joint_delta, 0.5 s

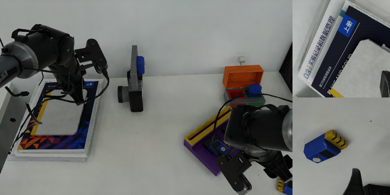R joints 38 102 -54 -39 60 -51, 286 -226 67, 23 -50 -83, 92 40 1, 57. L joints -13 111 -89 14 50 44, 470 236 122, 39 11 -91, -82 -41 -40, 0. Camera 6 29 581, 67 3 -74, 0 -100 -4

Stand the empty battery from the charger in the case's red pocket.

R420472524618511560501 L588586391381509856500
